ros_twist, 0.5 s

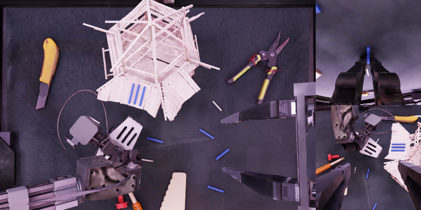R 98 -100 350, -3 85 -52, 100 -1 -7, 57. L 82 124 13, 27 36 -89, -79 61 1, 3. Camera 146 -8 698, 2 1 -100, -1 -100 -1

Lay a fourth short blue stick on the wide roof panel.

right_twist: {linear: {x: 0.000, y: 0.000, z: 0.000}, angular: {x: 0.00, y: 0.00, z: 0.00}}
right_gripper: {position: 0.057}
left_twist: {linear: {x: -0.010, y: 0.004, z: 0.057}, angular: {x: -0.06, y: -0.01, z: -0.04}}
left_gripper: {position: 0.001}
